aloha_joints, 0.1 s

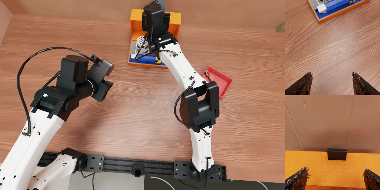R joints 26 132 116 -9 23 11, 620 -29 216, 92 -1 -39, 0 -100 0, 64. L joints -14 68 62 -47 11 13, 296 140 219, 54 -32 -77, -51 -86 0, 45. Camera 56 -8 814, 32 2 -95, 7 -100 1
[-0.248, 1.188, 1.079, -0.814, 0.186, 0.220, 0.48, 0.459, 2.299, 2.021, -0.166, 0.406, 0.189, 0.67]

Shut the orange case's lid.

[-0.250, 1.183, 1.074, -0.809, 0.166, 0.197, 0.49, 0.453, 2.351, 2.094, -0.160, 0.423, 0.194, 0.68]
